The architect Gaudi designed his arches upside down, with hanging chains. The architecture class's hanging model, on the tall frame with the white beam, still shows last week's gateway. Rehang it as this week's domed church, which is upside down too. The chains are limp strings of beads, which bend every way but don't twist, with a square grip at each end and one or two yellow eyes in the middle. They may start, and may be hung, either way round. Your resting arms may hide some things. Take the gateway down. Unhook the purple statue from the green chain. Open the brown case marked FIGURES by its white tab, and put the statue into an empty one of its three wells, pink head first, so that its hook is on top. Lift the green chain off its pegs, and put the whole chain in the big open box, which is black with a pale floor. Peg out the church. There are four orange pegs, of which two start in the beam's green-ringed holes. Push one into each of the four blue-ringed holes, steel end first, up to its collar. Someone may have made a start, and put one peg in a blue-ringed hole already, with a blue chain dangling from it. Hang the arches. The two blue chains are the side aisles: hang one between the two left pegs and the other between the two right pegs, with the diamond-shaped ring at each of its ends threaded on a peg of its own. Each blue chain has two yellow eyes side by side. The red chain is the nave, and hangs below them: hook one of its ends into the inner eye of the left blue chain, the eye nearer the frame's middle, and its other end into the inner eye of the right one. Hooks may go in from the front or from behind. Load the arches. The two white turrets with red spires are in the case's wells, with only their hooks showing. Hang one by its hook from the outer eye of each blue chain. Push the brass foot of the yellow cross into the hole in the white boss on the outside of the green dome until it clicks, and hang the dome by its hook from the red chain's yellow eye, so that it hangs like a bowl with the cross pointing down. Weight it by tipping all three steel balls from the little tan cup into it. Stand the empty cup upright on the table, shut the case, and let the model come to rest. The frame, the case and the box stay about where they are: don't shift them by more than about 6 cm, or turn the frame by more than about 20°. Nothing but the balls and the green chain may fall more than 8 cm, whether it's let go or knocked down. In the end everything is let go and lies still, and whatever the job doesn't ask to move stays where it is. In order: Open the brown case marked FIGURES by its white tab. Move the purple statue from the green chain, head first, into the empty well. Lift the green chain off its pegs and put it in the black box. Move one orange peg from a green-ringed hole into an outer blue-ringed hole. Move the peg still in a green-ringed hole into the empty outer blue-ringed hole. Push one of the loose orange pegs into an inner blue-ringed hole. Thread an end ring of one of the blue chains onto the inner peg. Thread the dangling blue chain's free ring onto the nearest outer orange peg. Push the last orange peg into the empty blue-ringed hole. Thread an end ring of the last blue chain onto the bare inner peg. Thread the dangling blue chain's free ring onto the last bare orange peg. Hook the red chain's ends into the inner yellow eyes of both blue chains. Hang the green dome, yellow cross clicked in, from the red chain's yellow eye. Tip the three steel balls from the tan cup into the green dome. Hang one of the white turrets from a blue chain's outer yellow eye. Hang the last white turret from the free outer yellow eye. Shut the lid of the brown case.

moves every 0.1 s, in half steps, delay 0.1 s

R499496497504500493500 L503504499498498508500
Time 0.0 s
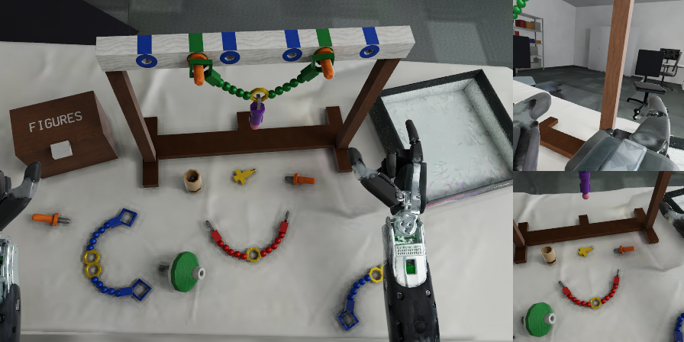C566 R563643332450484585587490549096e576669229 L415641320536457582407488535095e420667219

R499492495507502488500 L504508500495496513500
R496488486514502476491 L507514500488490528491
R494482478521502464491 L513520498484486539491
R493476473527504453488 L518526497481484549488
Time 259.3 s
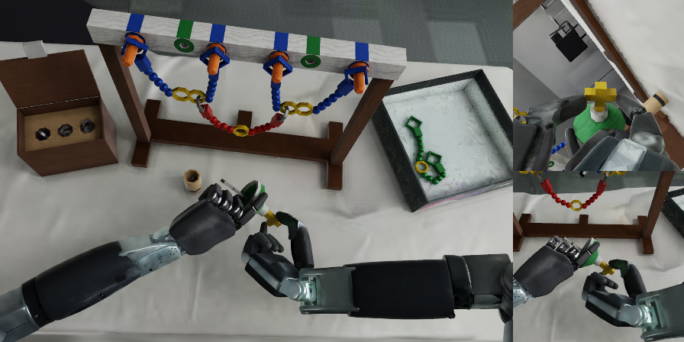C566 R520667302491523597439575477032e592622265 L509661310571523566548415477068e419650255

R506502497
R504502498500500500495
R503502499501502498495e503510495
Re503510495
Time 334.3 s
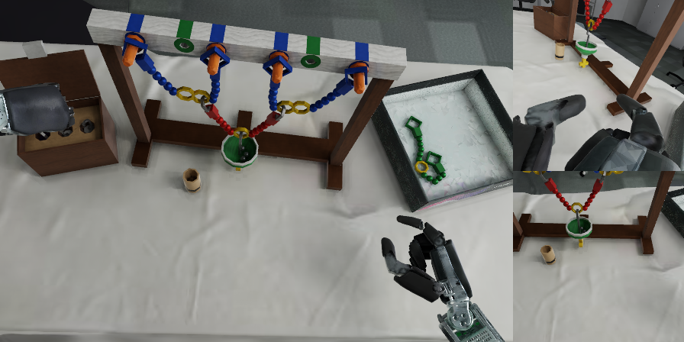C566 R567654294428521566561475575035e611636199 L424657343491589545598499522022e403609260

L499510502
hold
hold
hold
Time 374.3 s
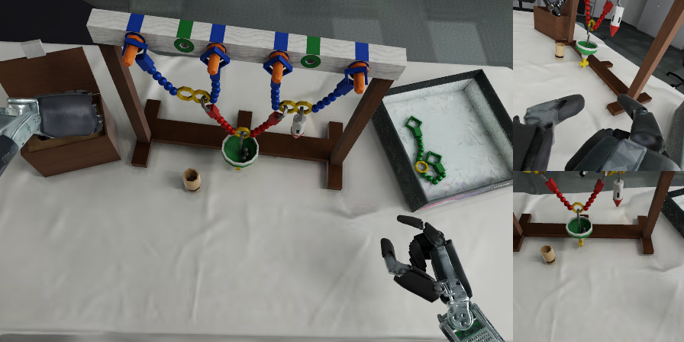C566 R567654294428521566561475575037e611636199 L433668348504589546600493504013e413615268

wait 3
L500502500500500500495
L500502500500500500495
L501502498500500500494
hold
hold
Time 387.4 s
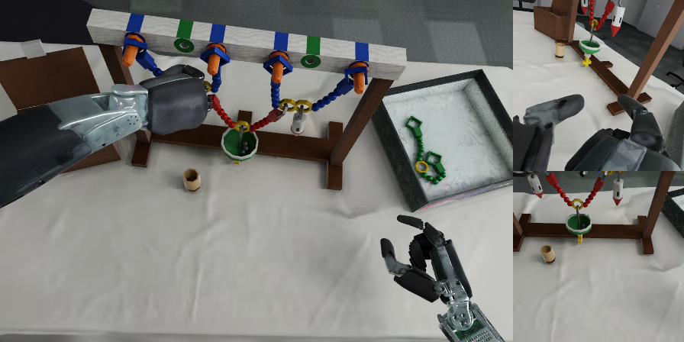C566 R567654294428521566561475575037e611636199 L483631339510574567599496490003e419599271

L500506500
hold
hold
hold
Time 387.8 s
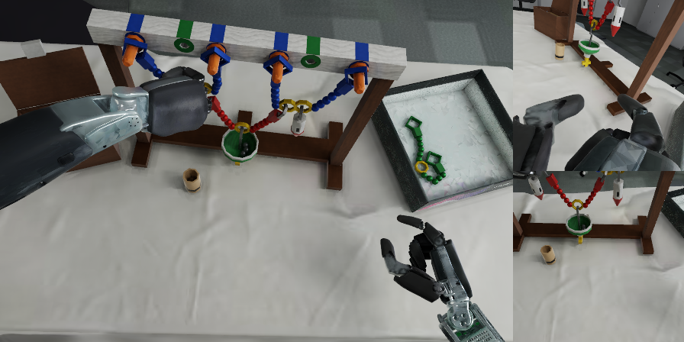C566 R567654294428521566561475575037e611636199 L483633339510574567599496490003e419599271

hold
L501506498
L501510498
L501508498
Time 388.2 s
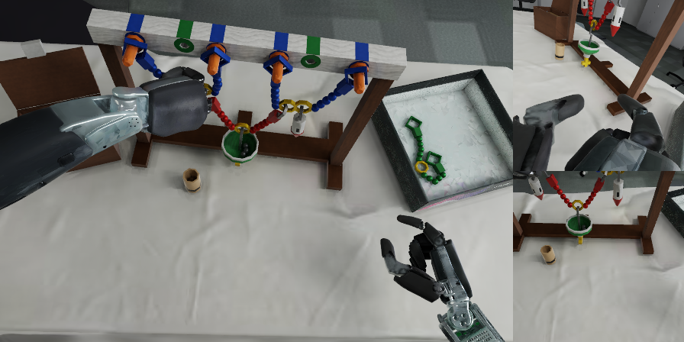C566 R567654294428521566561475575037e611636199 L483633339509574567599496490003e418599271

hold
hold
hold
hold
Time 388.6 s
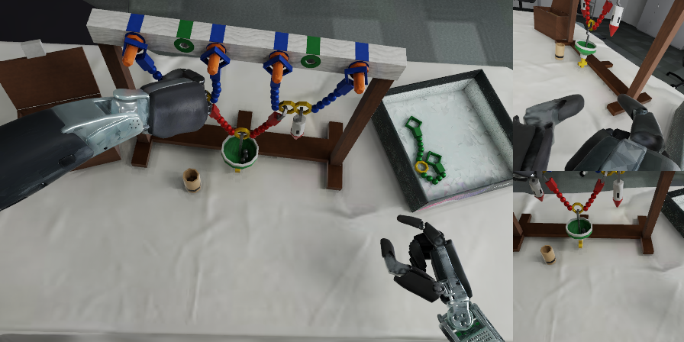C566 R567654294428521566561475575037e611636199 L483634339509574567599496490003e419599271

hold
hold
hold
hold
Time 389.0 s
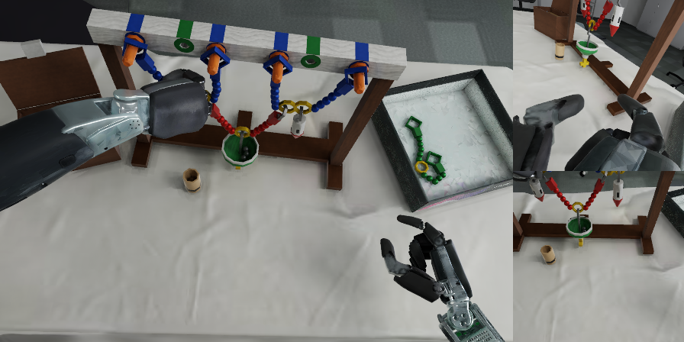C566 R567654294428521566561475575037e611636199 L483634339509574567599496490003e418599271

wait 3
L499496495
L498492487
L496486484
L495482481
L496478479
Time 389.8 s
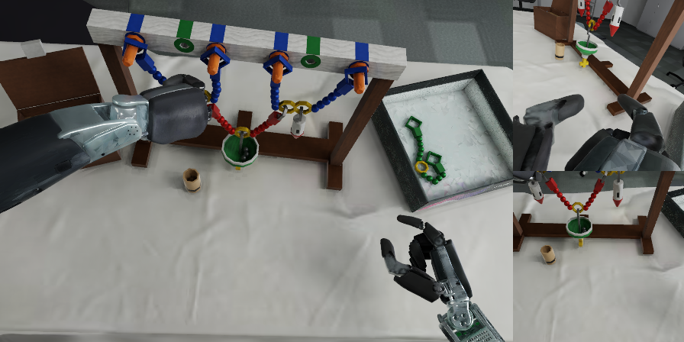C566 R567654294428521566561475575037e611636199 L483633336509574567599496490003e417599270

L497476482
L498478487
L496484491
L496490495
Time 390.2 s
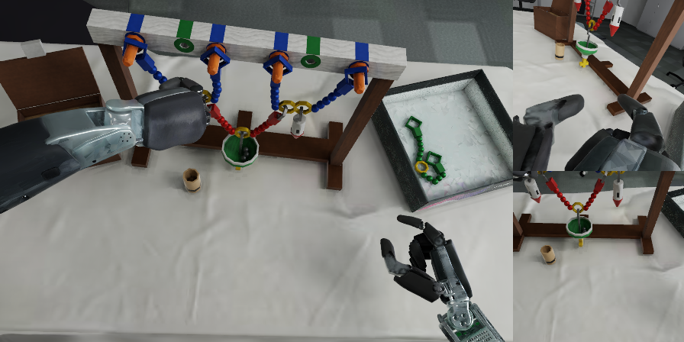C566 R567654294428521566561475575037e611636199 L483629332510574567599496490003e415597268

L497494501
L499496502
L499496502
L497496501
L497496501
L499496502
L499496502
L497496501
L497496501
L499496502
L498496503
L496494502
L497496501
L499496502
L499496502
L497496501
L497496501
L499496502
L498496503
L496496502
L497496501
L499496502
L499496502
L497496501
L497496501
L499496502
L498496503
L496496502
L497496501
L499496502
L498496508
L499496513
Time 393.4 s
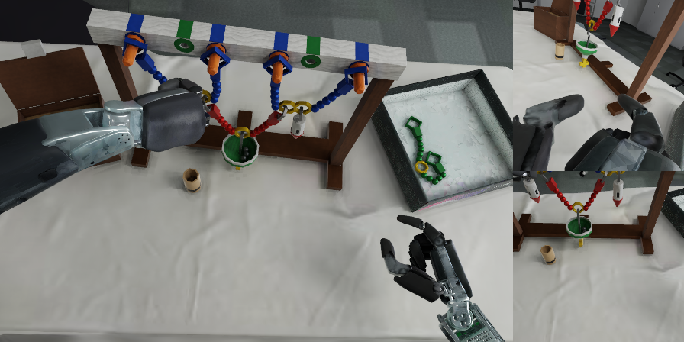C566 R567654294428521566561475575038e611636199 L483629332510574567599496490003e415597268

L502496517
L501496519
L500496521
L500496521
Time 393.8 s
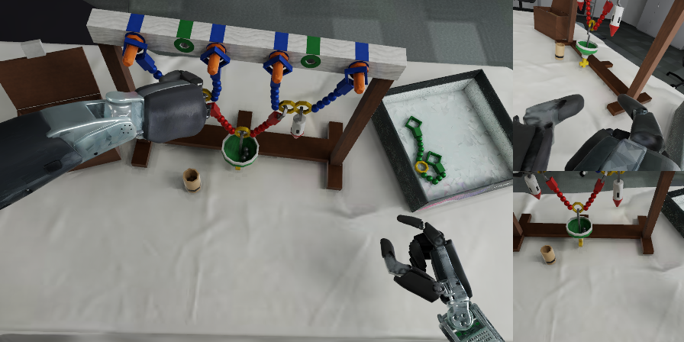C566 R567654294428521566561475575038e611636199 L483629335510574567599496490003e416597269

L502498517
L501498514
L499498509
L498498503
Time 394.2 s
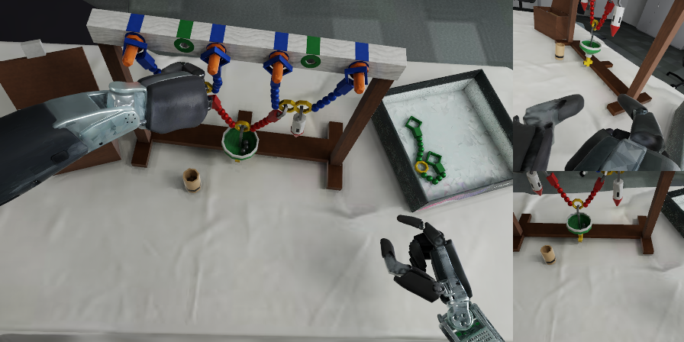C566 R567654294428521566561475575038e611636199 L483629338510574567599496490003e418597270

hold
hold
hold
hold
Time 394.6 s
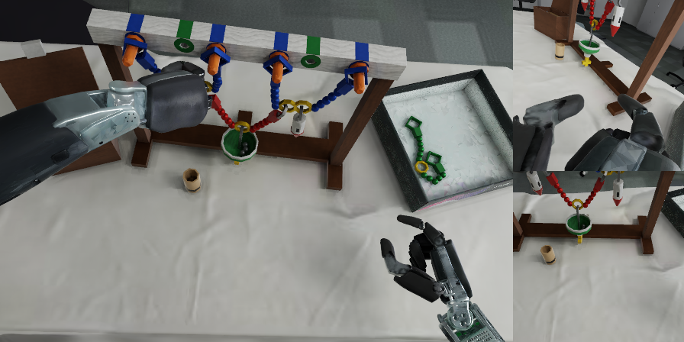C566 R567654294428521566561475575038e611636199 L483629338510574567599496490003e418597270

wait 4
L499498490
L498500480
L499500474
L498504471
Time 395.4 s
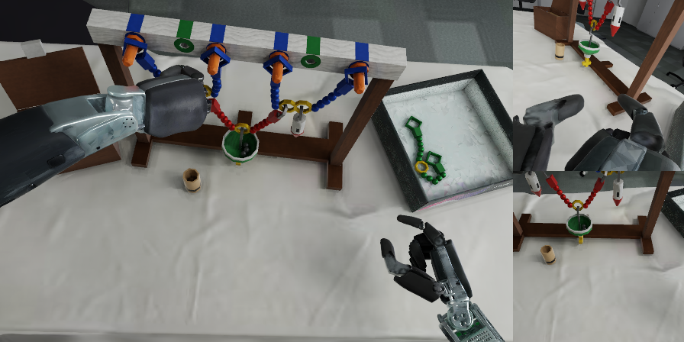C566 R567654294428521566561475575038e611636199 L483628336509574567599496490003e417597269

L499506478
L499510486
L500506493
L499502497
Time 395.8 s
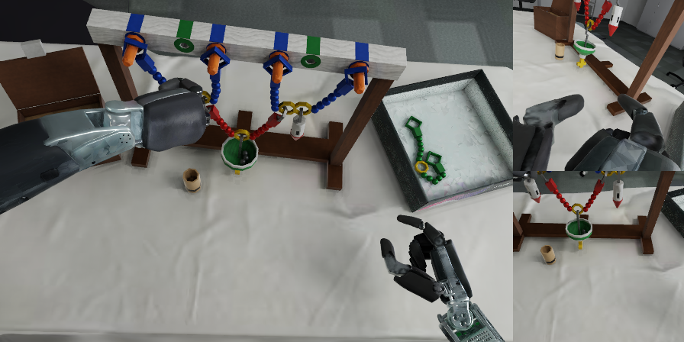C566 R567654294428521566561475575038e611636199 L483630332510574567599496490003e415597268

hold
hold
hold
hold
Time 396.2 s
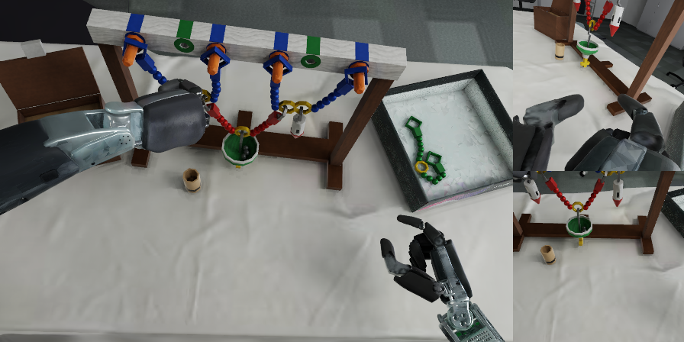C566 R567654294428521566561475575038e611636199 L483630332509574567599496490003e414597268

hold
hold
hold
hold
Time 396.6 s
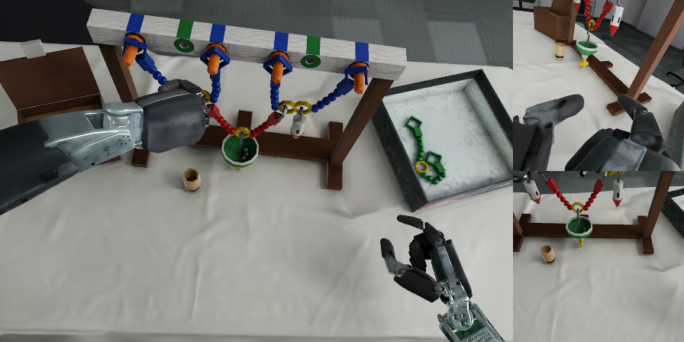C566 R567654294428521566561475575038e611636199 L482630332509574567599496490003e415597268

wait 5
L500500507
L502500517
L503502523
L505500524
L504500521
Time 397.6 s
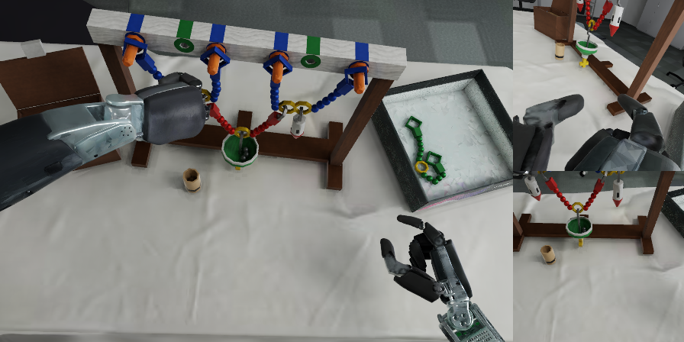C566 R567654294428521566561475575038e611636199 L482630336509574567599496490003e416598269

L503500518
L503502511
L502502504
hold
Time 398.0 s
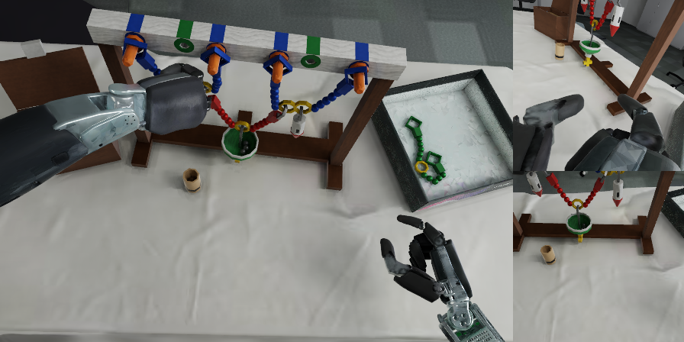C566 R567654294428521566561475575038e611636199 L483630338510574567599496491003e418598270

hold
hold
hold
hold
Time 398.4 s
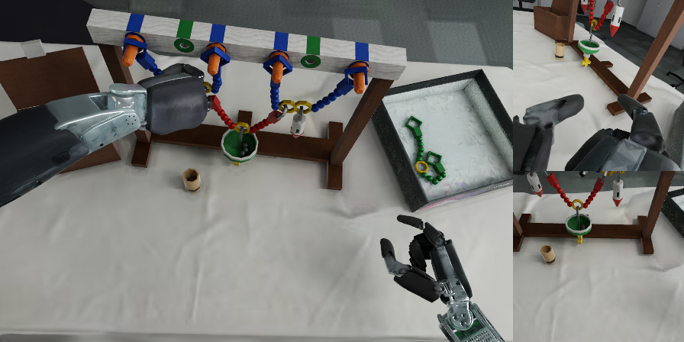C566 R567654294428521566561475575038e611636199 L483630338510574567599496490003e418598270

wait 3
L500500488
L499500478
L497500468
L496502463
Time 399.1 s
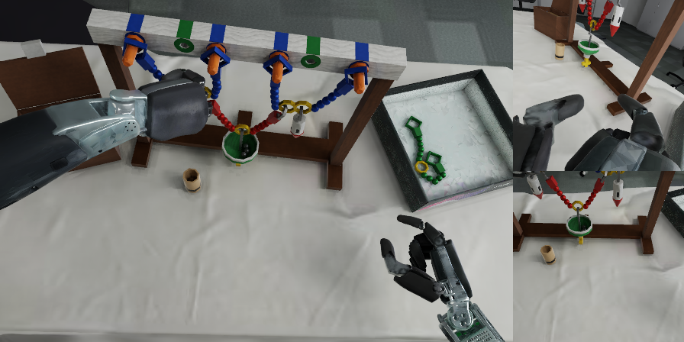C566 R567654294428521566561475575038e611636199 L483630335510574567599496490003e417597269

L502502469500512500500
L507502476500524500500
L512506484498532499500
L515510486498536499500
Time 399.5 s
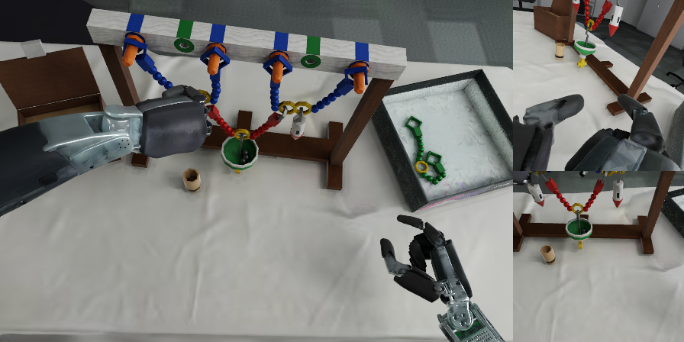C566 R567654294428521566561475575038e611636199 L485630329518574565597496477003e414597268

L515510490500536500500
L516510488500538500500
L518510489500538500500
L518510489500538500500
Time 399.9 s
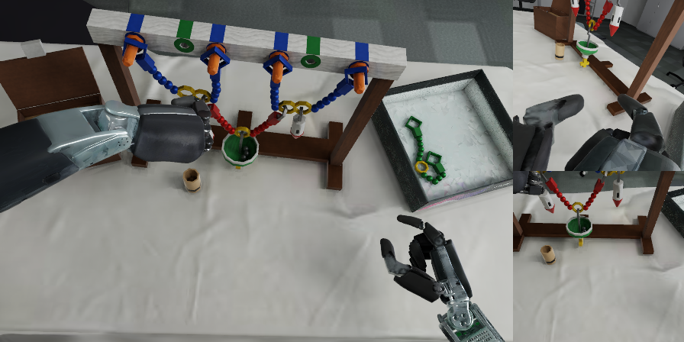C566 R567654294428521566561475575038e611636199 L488632327537573557586496450003e415597268

L519510488500538500500
L518508489499536502500
L517506491500532500500
L515506495500526500500
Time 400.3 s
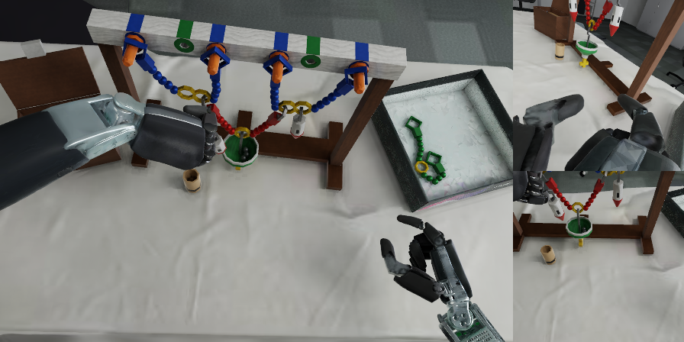C566 R567654294428521566561475575038e611636199 L492634324551574544569496427003e418597270

L509504496500516500500
L506502497500510500500
hold
hold
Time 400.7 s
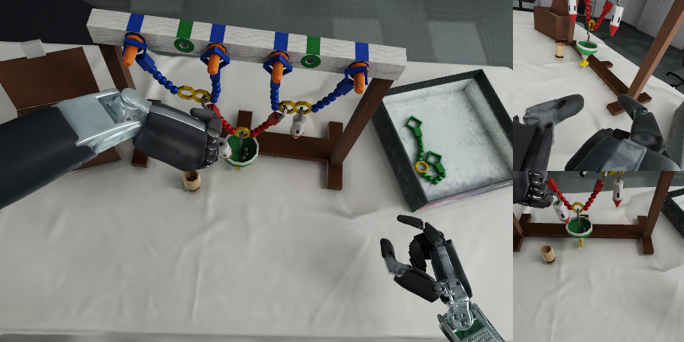C566 R567654294428521566561475575038e611636199 L494635323556574538560496420003e420597271

hold
hold
R492498502500492500500 L505500496505504499500
R483496506500484500500 L508502491508506498500
R468494516501472503500 L514506476513512498500
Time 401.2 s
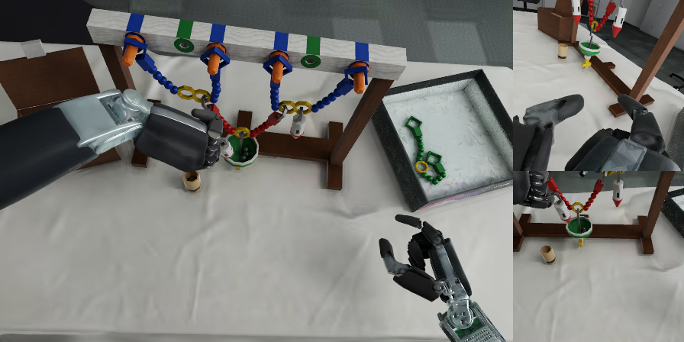C566 R565653294425521563558475578038e612636201 L495635323557573538558497419003e420597271

R454492520502460504500 L518506469519516499500
R447488524505454503500 L522508462522518499500
R445488528505450503500 L523508460523520497500
R442486529506450506500 L524508458523520497500
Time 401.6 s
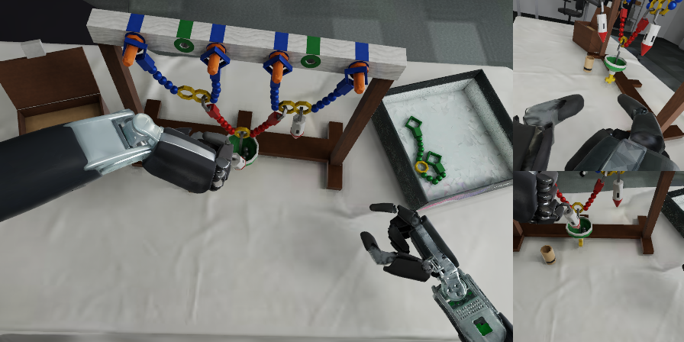C566 R555652298409518537532475591038e611639212 L500636316563566541547509412003e419597271

R441486530506450506500 L524510458523520500500
R439486529505450503500 L524510458523520500500
R439484529505450503500 L526508459523520497500
R441486526506452506500 L526506459523520497500
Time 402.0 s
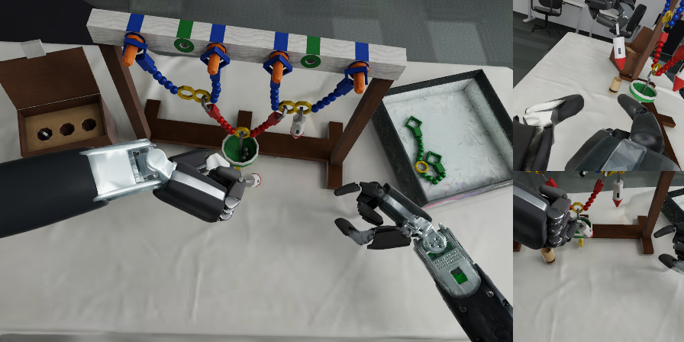C566 R543650303401515500496473596038e606643229 L505638308570557542534525409003e419597270

R443486527504454505500 L525508461522520499500
R455488522502462504500 L521506468517516498500
R464490518505472503500 L516504472513512498500
R474496513503480502500 L511502481508508498500
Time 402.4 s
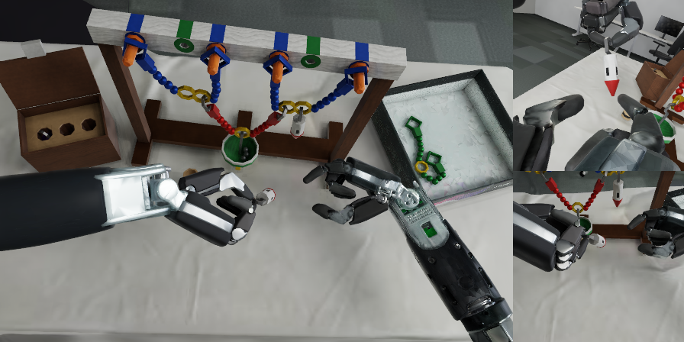C566 R533648308405513470468470590038e598645244 L509639301576550541523538410003e419597271

R482494508501486503500e493476535 L508502486505506499500
R491496504499494502500e504476521 L504502493
hold
hold
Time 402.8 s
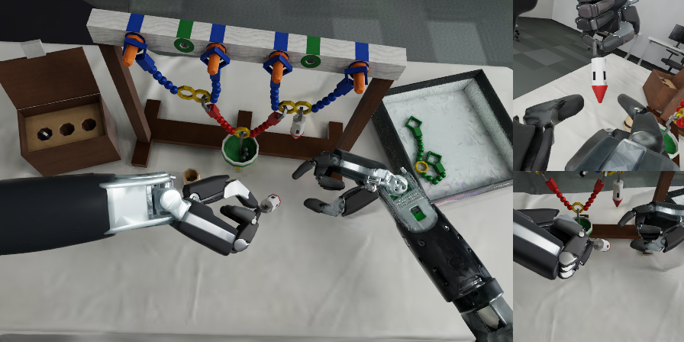C566 R530647309408512463461469586038e596643250 L511640299578548540520541411003e420597271

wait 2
R490502497
R481504493
R465506484
R454508480e499496506
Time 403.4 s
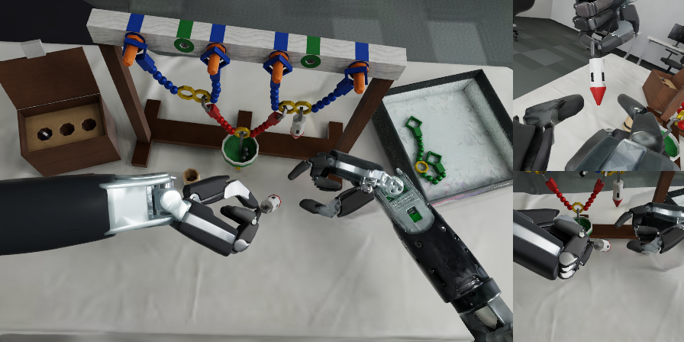C566 R527648308408512463461469587038e595643250 L511640298578548540520541411003e420597271

R460506481e499492509
R469502486
R477502491
R482502492
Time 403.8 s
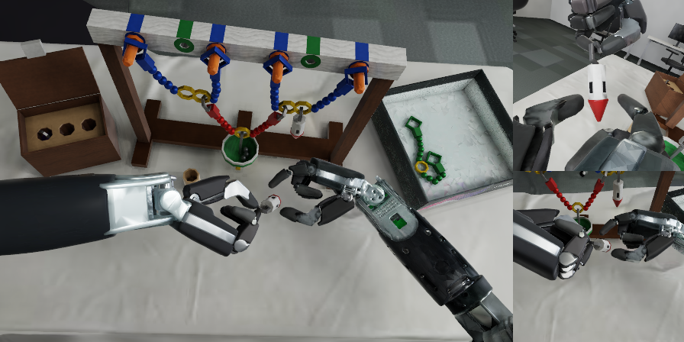C566 R519649305408512463461469587038e595643251 L511640298578548540520541411003e420597271

R491502495500500500489
R495500497500500500489
R498502499
hold
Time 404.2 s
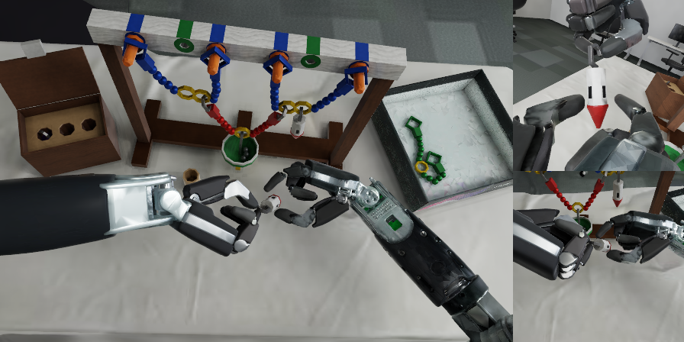C566 R518649305408512463461469587032e594643251 L511640298578548540520541411003e420597271

hold
hold
R499500497500498500490
R499500497500500500490
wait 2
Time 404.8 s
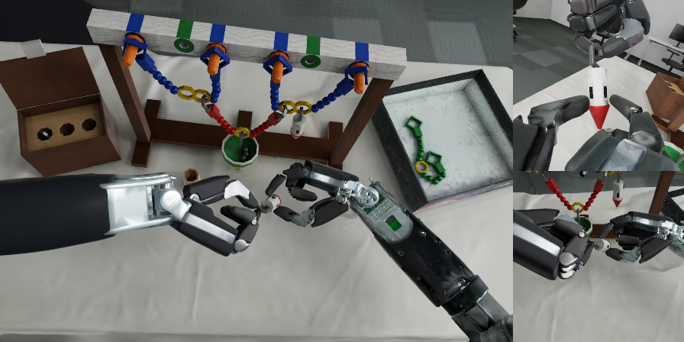C566 R518649304408512463461469587021e594643251 L511640299578548540520541411003e420597271

hold
hold
R500500500500500500491
R500500500500500500491
hold
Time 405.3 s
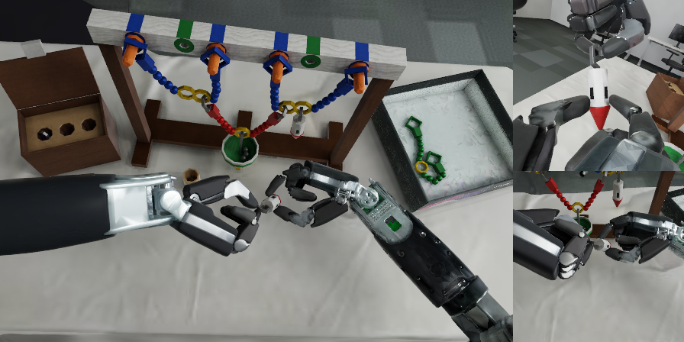C566 R518649304408512463461469587019e594644251 L511640299578548540520541411003e420597271

hold
hold
R500500500500500500505
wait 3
R501502503
R502504504
R502504504
R502504504
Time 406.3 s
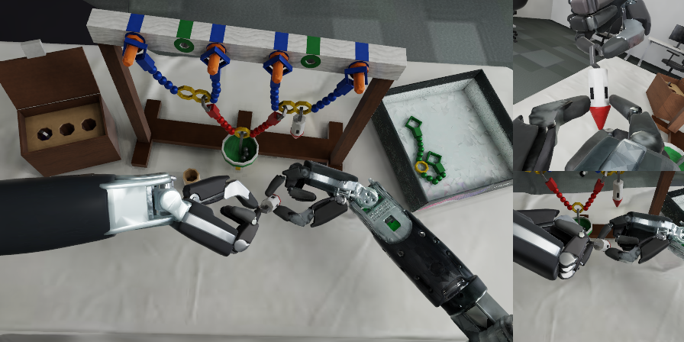C566 R518649304408512463461469587018e594644251 L511640299578548540520541411003e420597271

R503504502
R503502502
R503502502
R503502502
R503502502
R503502502
R503502502
R503502502
R503502502
R503502502
R503502502 L500500500500500500514
L500500500500500500509
L500498500500500500508
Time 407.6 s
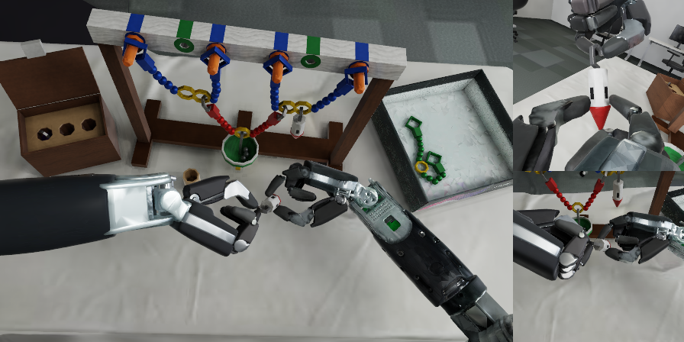C566 R518649305408512463461469587018e594644251 L511640298578548540520541411004e420597271

R498498499 L500498500500500500509
L499500502500498500514
L501498503500498500512
Re504488505 L490492497502500501507
